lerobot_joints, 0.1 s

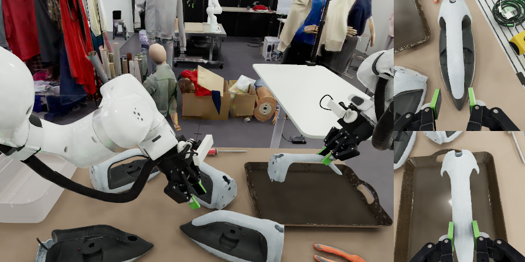R joints 20 21 -42 -101 47 97 -125, 597 -452 134, 0 57 -82, 100 0 0, 31. L joints -75 5 37 -121 -47 130 104, 409 -49 136, -16 -55 -82, -95 33 -3, 46. Camera -87 -20 625, 86 -3 -51, -1 -100 4
{"right_j1.pos": 19.9, "right_j2.pos": 21.0, "right_j3.pos": -42.1, "right_j4.pos": -101.1, "right_j5.pos": 46.7, "right_j6.pos": 97.0, "right_j7.pos": -124.6, "right_grip.pos": 35, "left_j1.pos": -75.3, "left_j2.pos": 5.1, "left_j3.pos": 37.3, "left_j4.pos": -120.8, "left_j5.pos": -46.7, "left_j6.pos": 129.9, "left_j7.pos": 103.8, "left_grip.pos": 52}

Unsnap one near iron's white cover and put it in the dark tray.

{"right_j1.pos": 17.4, "right_j2.pos": 25.2, "right_j3.pos": -40.6, "right_j4.pos": -100.5, "right_j5.pos": 49.2, "right_j6.pos": 98.5, "right_j7.pos": -127.5, "right_grip.pos": 0, "left_j1.pos": -75.3, "left_j2.pos": 5.1, "left_j3.pos": 37.3, "left_j4.pos": -120.8, "left_j5.pos": -46.7, "left_j6.pos": 129.9, "left_j7.pos": 103.8, "left_grip.pos": 51}
